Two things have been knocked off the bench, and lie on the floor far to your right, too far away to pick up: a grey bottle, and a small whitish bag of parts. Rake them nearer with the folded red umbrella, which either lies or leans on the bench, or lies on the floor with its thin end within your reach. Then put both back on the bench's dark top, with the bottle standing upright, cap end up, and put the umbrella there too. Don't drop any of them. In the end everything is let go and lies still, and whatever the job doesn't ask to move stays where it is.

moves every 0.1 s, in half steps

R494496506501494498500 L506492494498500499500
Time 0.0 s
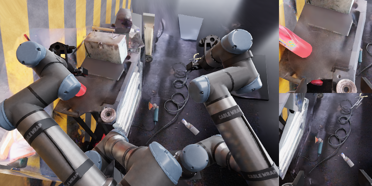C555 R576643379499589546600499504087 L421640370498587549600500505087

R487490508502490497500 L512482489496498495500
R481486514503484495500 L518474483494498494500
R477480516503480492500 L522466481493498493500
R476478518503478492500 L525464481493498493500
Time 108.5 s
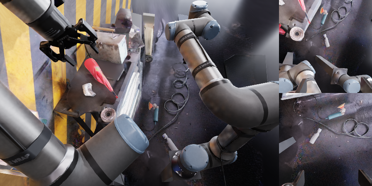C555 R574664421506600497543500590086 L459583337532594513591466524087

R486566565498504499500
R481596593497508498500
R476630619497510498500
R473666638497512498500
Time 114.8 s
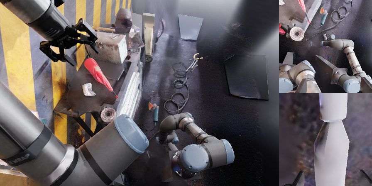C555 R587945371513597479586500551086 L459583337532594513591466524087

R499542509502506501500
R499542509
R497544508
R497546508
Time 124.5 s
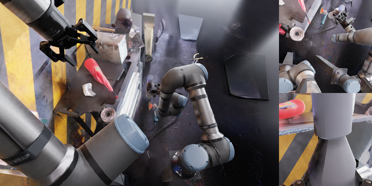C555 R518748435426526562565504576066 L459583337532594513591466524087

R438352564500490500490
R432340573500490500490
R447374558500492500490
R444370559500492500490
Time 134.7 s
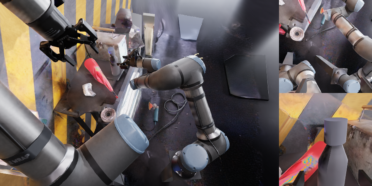C555 R461697459413525541544503590087 L459583337532594513591466524087

R580442462
R555460474
R532478485
R517488492
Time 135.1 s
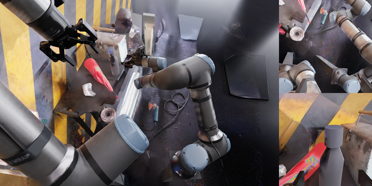C555 R469691456413525542544503590087 L459583337532594513591466524087

R509494497
R503498499
hold
hold
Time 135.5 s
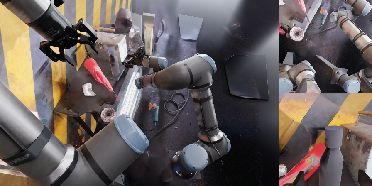C555 R470691455413525541544503590087 L459583337532594513591466524087

hold
hold
hold
hold
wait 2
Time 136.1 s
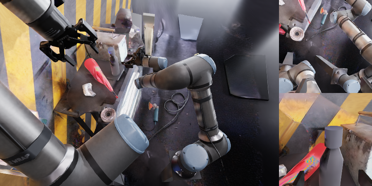C555 R469691456413525542544503590087 L459583337532594513591466524087

hold
hold
hold
hold
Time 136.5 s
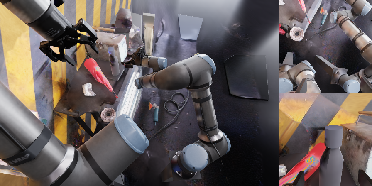C555 R469691456413525541544503590087 L459583337532594513591466524087

hold
hold
hold
hold
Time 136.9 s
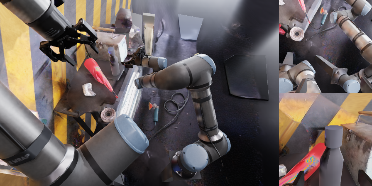C555 R469691456413525541544503590087 L459583337532594513591466524087

hold
hold
hold
hold
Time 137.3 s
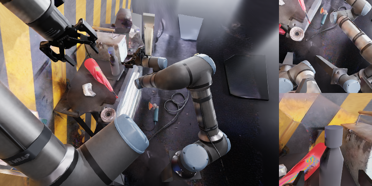C555 R469691456413525541544503590087 L459583337532594513591466524087

done
